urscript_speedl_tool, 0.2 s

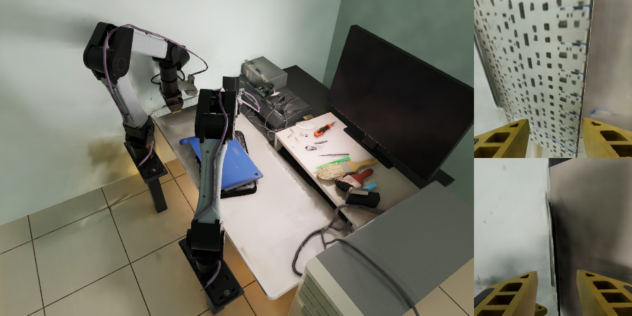R -104 737 987, -45 44 77, 20 90 -39, 34. L -251 736 953, -9 99 9, 47 12 -88, 44. Camera 787, -1 73 68, 100 1 0

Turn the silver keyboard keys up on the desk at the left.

speedl(in_tool([0.000, 0.000, 0.000, 0.00, 0.00, 0.00]), a=5) # right
rq_move(166) # right
speedl(in_tool([0.000, -0.003, -0.004, 0.00, 0.00, 0.00]), a=5) # left
rq_move(137) # left
